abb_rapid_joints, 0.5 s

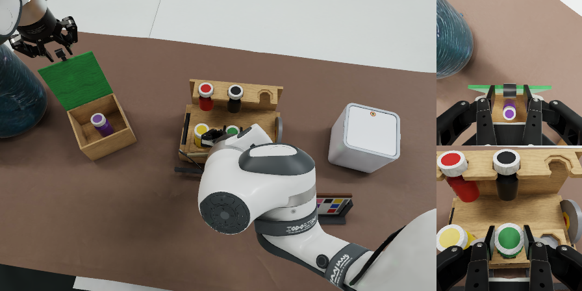R joints 16 9 31 -122 -75 142 104, 511 22 161, 74 1 -67, 1 -100 0, 38. L joints -8 2 7 -109 9 124 -38, 625 468 244, 21 16 -97, 59 -81 0, 45. Camera 181 24 777, 42 4 -91, 13 -99 1
T_ROB_R: MoveAbsJ [15.9,8.7,30.8,-121.9,-75.1,141.9,104.3], vmax, fine, tool0;
T_ROB_R: g_MoveTo 37.7;
T_ROB_L: MoveAbsJ [-8.3,1.8,7.5,-109.3,9.3,124.2,-38.0], vmax, fine, tool0;
T_ROB_L: g_MoveTo 44.6;

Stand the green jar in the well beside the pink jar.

T_ROB_R: MoveAbsJ [15.3,10.2,30.4,-120.7,-71.4,143.4,100.7], vmax, fine, tool0;
T_ROB_R: g_MoveTo 0.2;
T_ROB_L: g_MoveTo 44.1;
